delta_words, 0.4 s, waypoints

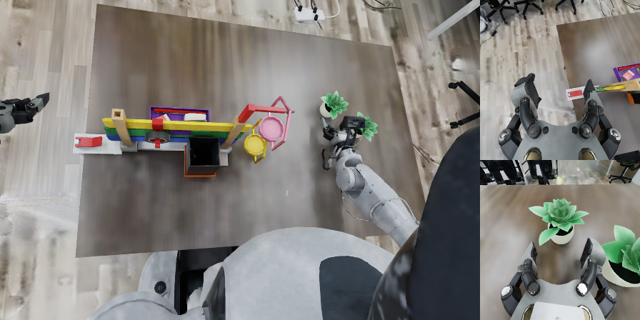R 577 834 404, -7 26 96, 100 0 8, 91. L -299 606 276, 11 56 82, 99 0 -13, 86. Camera 875, 25 94 25, 97 -26 0

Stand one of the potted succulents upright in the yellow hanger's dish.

R left 1 down 8 away 39 tipaway 0 close 1 L right 0 tipaway 0 close 1
